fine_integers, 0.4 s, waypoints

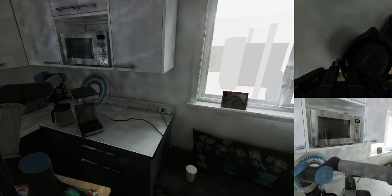R 519 516 362, 0 -26 -97, 0 -97 26, 10. Camera -304 -721 868, 87 35 -35, 37 -93 -1
51913,51582,36177,28831,-57,-59,953

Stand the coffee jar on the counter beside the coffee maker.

51874,52214,37777,28872,-39,26,2453
